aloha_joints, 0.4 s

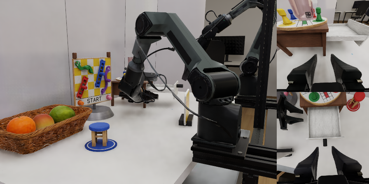R joints 12 71 -31 -4 27 3, 260 -248 140, 42 10 -90, 25 -97 0, 40. L joints -29 142 -78 61 -47 -29, 399 -87 51, 25 -88 -40, -96 -27 -2, 42. Camera -123 877 282, 48 -86 -18, -87 -49 0
[-0.512, 2.477, -1.356, 1.064, -0.824, -0.504, 0.42, 0.215, 1.245, -0.547, -0.074, 0.473, 0.057, 0.40]

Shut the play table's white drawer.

[-0.509, 2.499, -1.370, 1.095, -0.827, -0.522, 0.36, 0.215, 1.245, -0.547, -0.074, 0.473, 0.057, 0.41]
